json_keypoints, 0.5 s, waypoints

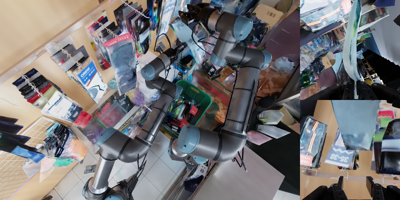R 650 -469 718, 93 16 -35, -20 97 -10, 51. L 570 -474 565, 25 -97 -6, -39 -16 91, 6. Camera 139 -9 1252, 31 -16 -94, -47 -88 0
{"right": {"points": [538.7, -487.7, 759.8, 656.9, -503.8, 722.0, 642.5, -434.4, 714.6]}, "left": {"points": [540.0, -357.9, 573.1, 565.1, -475.9, 577.3, 575.2, -471.7, 553.7]}}

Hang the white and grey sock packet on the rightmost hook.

{"right": {"points": [535.2, -488.0, 763.4, 653.5, -504.3, 725.9, 639.0, -434.5, 718.4]}, "left": {"points": [540.2, -357.7, 574.0, 566.5, -475.2, 576.0, 573.8, -472.2, 557.6]}}
